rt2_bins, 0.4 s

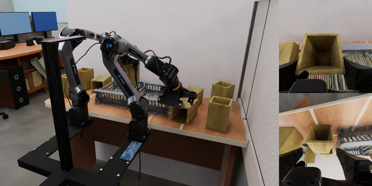R 164 -300 120, 65 -12 -75, 19 98 0, 100. L 368 62 189, 64 0 -77, 0 -100 0, 91. Camera -770 -462 515, 87 35 -36, 37 -93 0

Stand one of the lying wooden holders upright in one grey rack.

0 128 128 128 128 128 128 0 127 125 108 128 129 128 127
